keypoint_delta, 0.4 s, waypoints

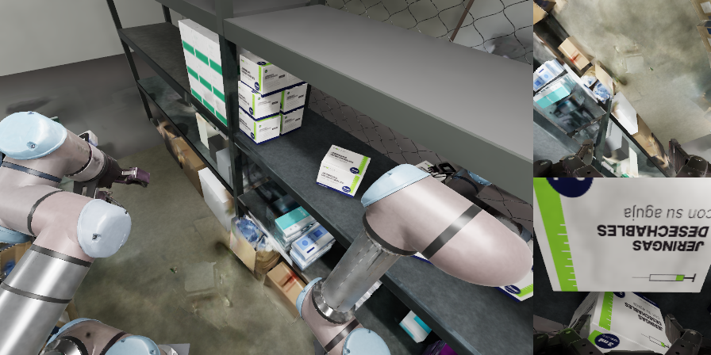R 685 741 632, 19 88 43, -91 0 41, 88. L -356 506 456, 0 87 49, -100 2 -4, 87. Camera 931, 2 72 70, 100 -3 0

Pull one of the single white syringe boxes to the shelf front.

R508506511500500498500501497
